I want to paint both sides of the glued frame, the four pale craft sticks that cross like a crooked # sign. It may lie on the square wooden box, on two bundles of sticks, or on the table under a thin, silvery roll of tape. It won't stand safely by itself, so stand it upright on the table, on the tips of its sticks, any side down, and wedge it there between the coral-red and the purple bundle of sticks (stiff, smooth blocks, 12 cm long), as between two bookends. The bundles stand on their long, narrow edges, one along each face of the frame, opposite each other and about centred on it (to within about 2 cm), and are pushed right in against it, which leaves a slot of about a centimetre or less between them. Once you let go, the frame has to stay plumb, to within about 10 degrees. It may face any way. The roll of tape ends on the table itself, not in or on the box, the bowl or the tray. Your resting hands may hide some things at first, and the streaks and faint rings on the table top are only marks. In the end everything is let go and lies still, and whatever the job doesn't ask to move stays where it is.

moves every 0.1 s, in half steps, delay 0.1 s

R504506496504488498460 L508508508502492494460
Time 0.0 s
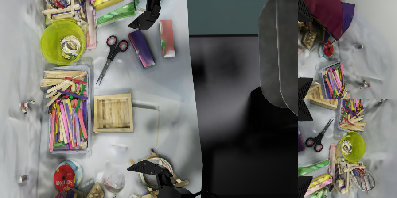C579 R486694348445583489485503599108e599611365 L482695234419557515518500598108e603608215

R506512490508476496460 L517516515501486488460
R511524481516454491460 L534532535505474476460e509496516
R515532473522438489474e429498625 L544544544505462468460e505502530
R515536473526430489490e408494628 L555552566508456462462
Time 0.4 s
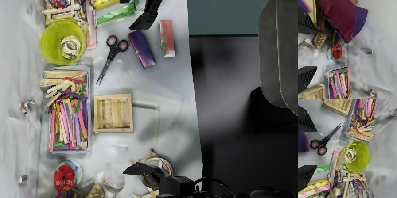C579 R489699344454587482457496590065e591611377 L488702237428570500498498600062e604609222

R517536473528426489500 L559556571510450458472
R517536471526426489500 L551550566508452460484e479526565
R515536471526426489500 L545546558508456464495e463534518
R513536475526428489500 L524552539505474478500
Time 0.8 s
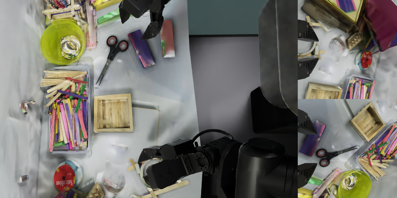C579 R493706338473594479417488555063e570610396 L501714249456588483461499592035e602613233

R511536474526428489500 L509558526503486488500
R511536475526426491500 L502550506500492494500e465526487
R511534474526426491500 L496538500e471522473
R511534475526428489500 L496520498
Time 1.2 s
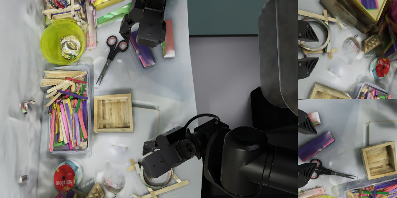C579 R498714332491599487400491504063e547610399 L502723252462590481455500589035e595618233

R509536474526428491500 L498506502
R503546480520446495500 Le489506468
R501556486514464495500 Le484508457
R500552496508482498500
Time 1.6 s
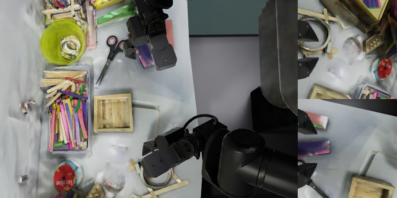C579 R500722328499600498406498467063e534611394 L501724252462591481455500589035e593619229

R496540500502494500500
R498522502 Le489504470
R500508502 L504502496e489504468
hold
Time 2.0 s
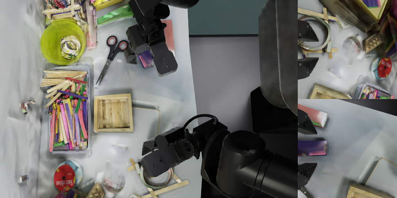C579 R499728328500600500408500462063e531613390 L501724252462590481456500590035e592620226

hold
hold
hold
hold
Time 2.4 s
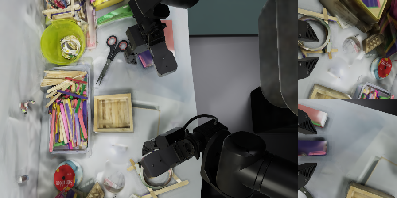C579 R499728328500600500408500462063e531613390 L502724252462590481456500590035e591620224

hold
hold
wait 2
R504514498 L500512500
R506526496 L500526500
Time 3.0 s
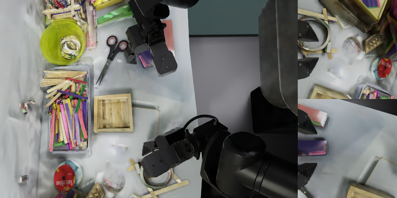C579 R499729328500600500408499462063e532614389 L502725251462590481456500590035e590620223

R506530498 L500530502e475512483
R504528498 L500526502e471512475
R502522500 L498520500
R502516500 L500514504
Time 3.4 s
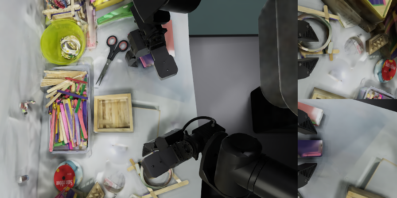C579 R500735327500600500408500462063e532615386 L502730251462590481456500590035e586622222

R500508502 L500508502
Le491502488
R500500500500498500460 L498500502502500500465e491502488
R500500500500498500460 L498500500500502500465
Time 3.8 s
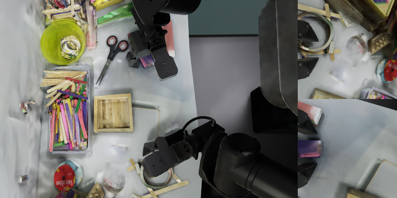C579 R500736327500600500408500461054e532616386 L502731251462591481455500589025e585623221

R498500502500498500460 L498500502500500500475
R498500502500500500464 L498500500500500500492
R498500502502500500464 L500500500500500500492
R500500502500500500464 L500500500500500500492
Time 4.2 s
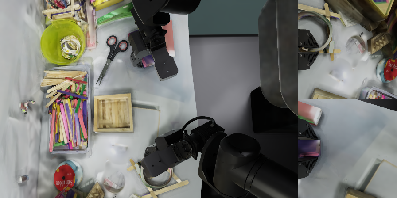C579 R500736327500600500408500461037e532616386 L502731252462591481455500590009e585623221

hold
hold
hold
hold
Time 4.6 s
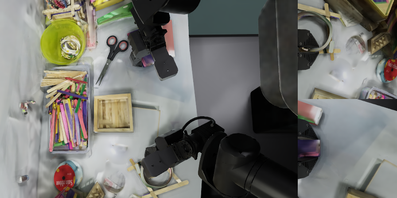C579 R500736327500600499408500461037e532615387 L502731252462591481455500590009e585622220

R500482500 L500482500
R500464500 L500464500
R498460496 L502462500
R496464496 L502468500e501492468
R498480496 L502482500e495496474
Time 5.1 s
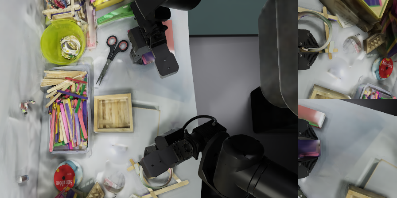C579 R501729327500600500408500461037e532614389 L502725251463591481455500589009e586621218

R496494498 L498492504
L500498504
hold
hold
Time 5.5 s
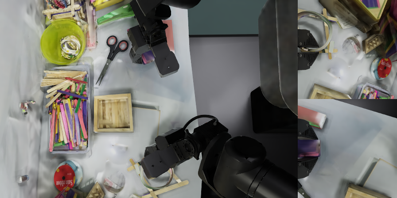C579 R500728327500600500408500461037e532613390 L502724252462591481456500590009e586621217

L509502522
L518504543
L538510586
L549512612
L553514620e489512559
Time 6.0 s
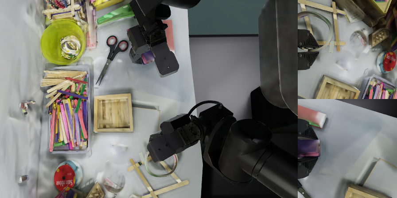C579 R500728327500600499408500461037e532613390 L507725267462590481455500589009e586622224

L547514606e480514551
L525524565
L513534533
L502532502
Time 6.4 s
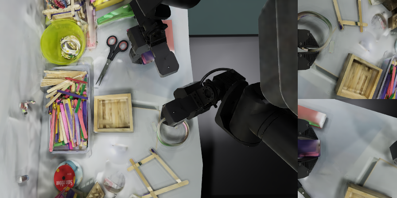C579 R500728327500600499408500461037e532613390 L514730281462591481455500589009e583625233

L500522500e470514489
L498510498e473512483
L496502500
L500500504500502500525
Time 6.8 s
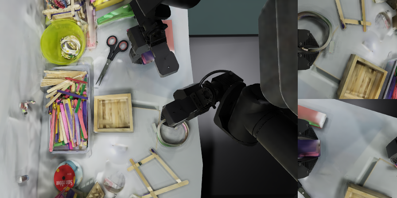C579 R500728327500600499408500461037e532613390 L514732281462591481455500589009e580626233

L500502500500500500525
L500502500500500500521
L500500500500500500509
hold
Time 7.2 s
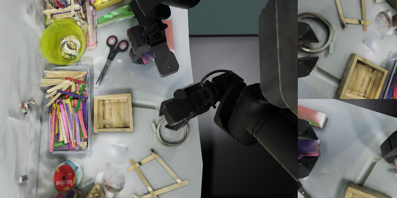C579 R500728327500600499408500461037e532613390 L514732281462591481455500590032e580626233

hold
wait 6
R504496490494490504490 L500482500
R507490480486482509490 L500464500
R519484467473466517490 L502444500
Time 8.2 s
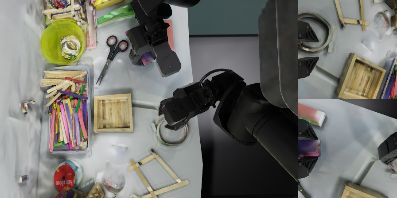C579 R500727325497600494411494455037e533611392 L513729281462591481455500589033e580626230

R526478455463452524490 L504432502e502496452
R538478454461446524490 L494434506516512491500e484496417
R534476452461444526490 L481440513531526483500
R530476455461446526490 L462440508539534476513
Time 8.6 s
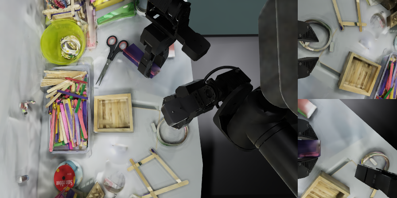C579 R505722312486591461438461432037e534606400 L515718282470595494463494593033e577624216

R526478457459446526490 L456442508545536474513
R524478455459444528490 L446442502547538474510
R522480455461446528490 L450446498545538474500
R520482455465452524490 L446450494543538474500
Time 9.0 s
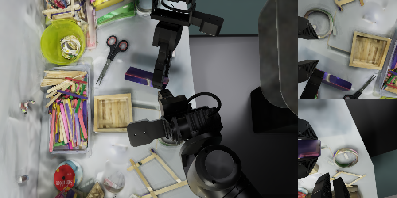C579 R511716301492571430478430432037e531604400 L510706286497594534485466593045e561621198

R516486461471458521490 L452456494543538472500
R509490474481472515490 L454476498533528479500e396498505
R505494482488484509490 L460498504523522483500e413506528
R504498492494492504490 L483514515512512489500
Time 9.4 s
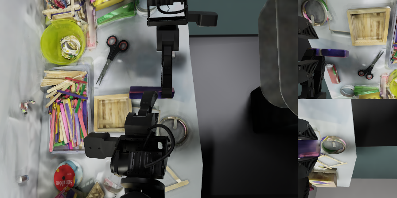C579 R514713295501558418501418442037e526606396 L504700288524579556498443582045e542620194

L486526511
L502518510
L502506502
hold
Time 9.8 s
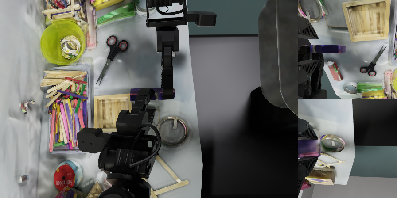C579 R514713295502557418502418443037e526607395 L503703290525579556498442582045e537621198

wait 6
L499516512
L499534522
L499536530
L499536526
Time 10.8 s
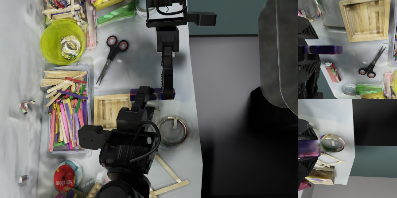C579 R514713294502557418502418443037e526607395 L502708293525579556498443582045e536623201

L499526520
L501518514
L498508508
L498502504
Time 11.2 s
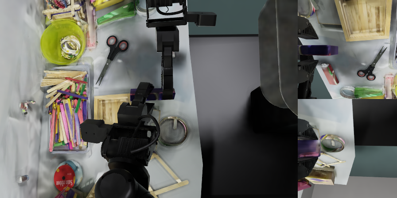C579 R514713294502557418502418443037e526607395 L502712296525579556498443582045e535624205

L498500502502500502460
L498500502502500502460
L502500500500500500464
L502500502500500498483
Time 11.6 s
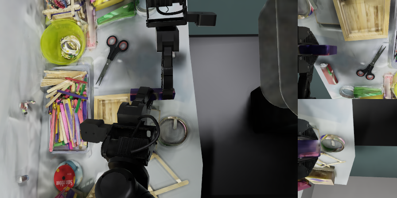C579 R514713294502557418502418443037e526607395 L502712296524579556498442582017e535624205

L502500502500500500484
L502498502500500500484
L500498500
L500498500
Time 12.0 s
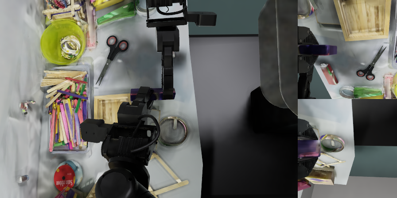C579 R514713294502557418502418443037e526607395 L502713296524579556498443582017e535624205

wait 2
R498500500500500500524
R498500500500500500524
R498500500500500500521
R500502502500500498509
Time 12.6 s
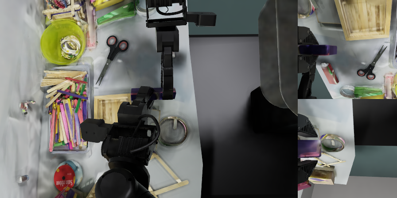C579 R514713294502557418502418443057e525607395 L502712296525579556498442582017e535624205

hold
hold
hold
hold
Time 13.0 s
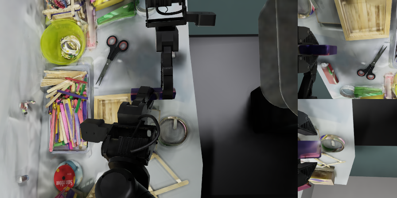C579 R514713294502557418501418443059e526606396 L502712296525579556498442582017e535624205

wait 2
R499488518
R499474534
R498464556
R499456564
R496464554
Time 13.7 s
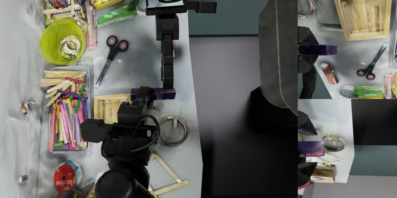C579 R514707304503557418501418443059e527601402 L502712296525579556498442582017e535624205

R498472538
R501484518
R500494508
hold
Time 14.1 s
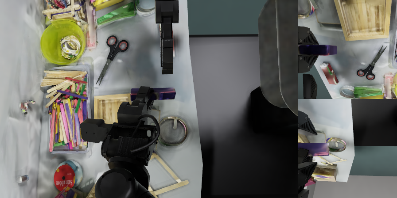C579 R514703309502557418501418443059e529596407 L502712296525579556498442582017e535624206

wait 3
R501504512506510494500 L502508510492500500490
R501508524509520488500 L507516520482500499490
R504518546517538475500 L518524545468500497490
R505524562522552465500 L525536557452500498490
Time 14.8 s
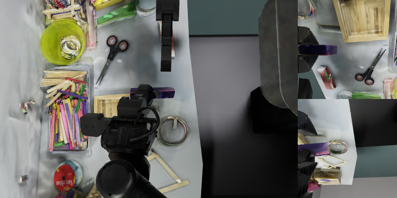C579 R513705314496563422484423438059e532594410 L502716298524587543498456590017e534626214

R509526574526556459500 L531538573448502496490
R509526576528558457500 L531540575448502496490
R507526574526560459500 L521538557456500498490
R511526572526560459500 L518534543466500497490
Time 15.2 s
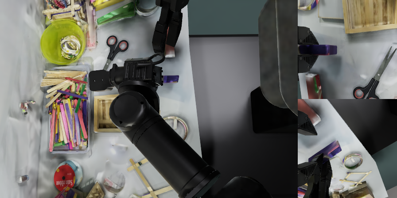C579 R513710329487579441437447443059e538589415 L507724312525596510497491600017e532629235

R513526571526558457500 L509534516480502499490e460484550
R509524570526558459500 L502530504494502500490
R507524572528558459500 L498528490
R509522568526558459500 L502518496
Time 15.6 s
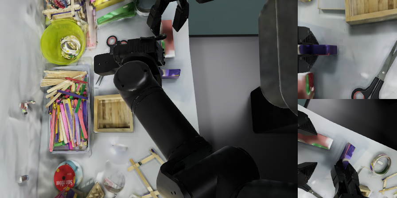C579 R515716345493593463406482471059e542587416 L508731314525597502497499600017e527627244

R504534550519544471500 L502508502
R501548530513530479500
R505550514507514488500 L502500502500502500517e484494497
R500542502 L502500502500502498517e482494497
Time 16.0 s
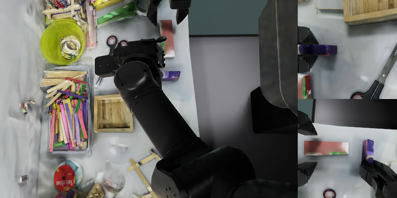C579 R515724352501596474400499493059e541590415 L508731314526597502497499600018e526626244

R504526500 L498500496498502500514
R504510500 L502500500500500500506
R504502502 L504500502
R504502500
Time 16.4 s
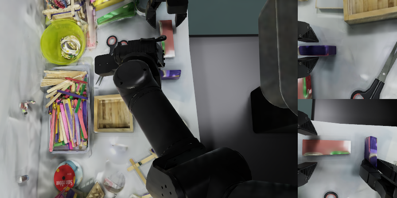C579 R515727352502597474400500493059e541593413 L508732314525597501498500600032e524626244

R504502500
hold
hold
hold
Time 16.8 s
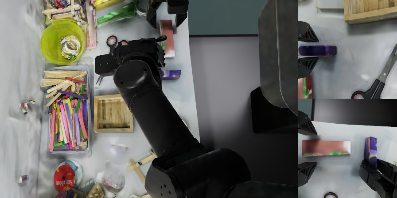C579 R515727352502596474400500493059e541593412 L508731314525597501498500600032e524626244

hold
R502514500
R504528500
R506530498
R506528500
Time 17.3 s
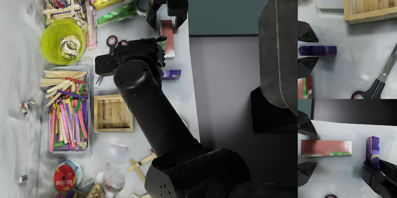C579 R516731352502597474400500493059e541596411 L508732314525597501498500600032e524625244

R502522500
R502516498
R502508498
hold
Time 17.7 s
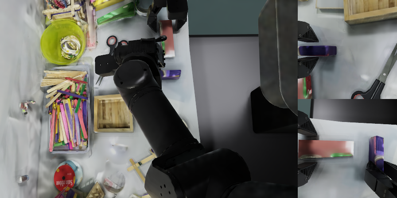C579 R516735352502597474400500493059e541598409 L508732314525597501498500600032e524625244

R500500500500502500460
R500500500500502500460
R500500498500500500460
R500498498500500500462
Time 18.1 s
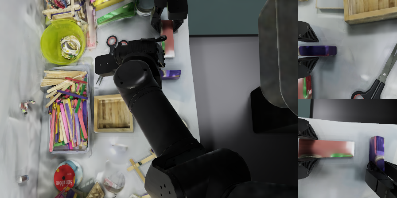C579 R516735352501597474400500493039e541598409 L508732314525597501498500600032e524625244

R500498498500500500462
R500500500500500500462
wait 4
R500482500
R500464500
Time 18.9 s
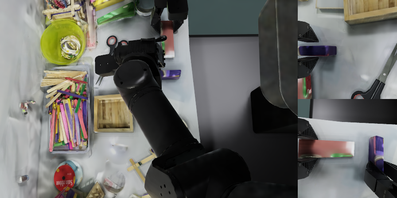C579 R516734352502597474400500493039e541597410 L508732314525597501498500600032e524625244

R500460498
R500466498
R500482498
R500494500
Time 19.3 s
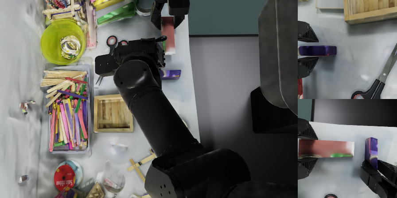C579 R516727352501597474400500493039e541594413 L508732314525597501498500600032e524626244

hold
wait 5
R495494486494492504490 L500480500
R491490472490482508490 L500462500
R482484451481464519490 L502442502
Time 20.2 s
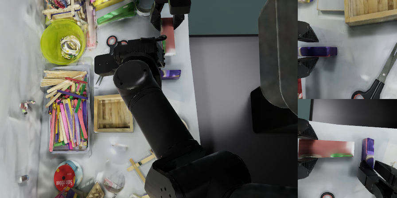C579 R515726349500596471401496487039e541593413 L508728313525597500498500600032e525626240

R475476431473450525490 L502432500504498502500
R471476421469442529490 L501434478519494515500e525508393
R466478415467440531490 L504442454531492527500e547502346
R464480415467440531490 L515440425542492536514
